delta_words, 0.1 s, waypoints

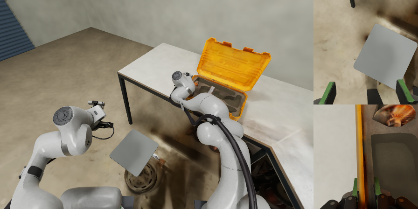R 257 831 930, 33 81 49, 83 0 -56, 24. L -298 684 449, 3 88 47, 100 -1 -6, 91. Camera 1938, 1 74 67, 100 -2 0

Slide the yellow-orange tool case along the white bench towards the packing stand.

R right 1 up 10 tipaway 0 close 24
